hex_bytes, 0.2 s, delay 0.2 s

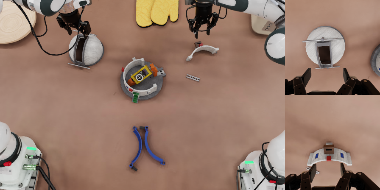R 290 973 723, 12 92 -37, 95 0 32, 60. L -297 910 674, 2 100 -6, 94 -4 -33, 77. Camera 1090, 0 92 38, 100 0 0

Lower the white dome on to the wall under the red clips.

8008008008008008005157FE7D37FB81C8197C5257
